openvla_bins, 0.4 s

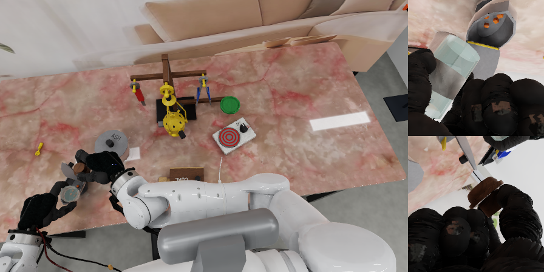R -362 93 701, -97 22 10, 17 90 -40, 25, tips 13 -126 199, 8 -167 198, 8 -122 130, 21 -121 123, 31 -118 111. L -442 194 786, 61 -17 78, -50 -84 21, 45, tips -15 112 192, -14 174 194, -1 122 125, 9 123 120, 18 125 100. Camera 914, 0 -41 -91

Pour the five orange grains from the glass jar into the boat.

128 128 128 128 128 128 0 128 128 128 128 128 128 128 128 128 128 128 128 128 128 128 160 108 131 117 164 101 0 128 128 128 128 128 128 128 128 128 128 128 128 128 128 128
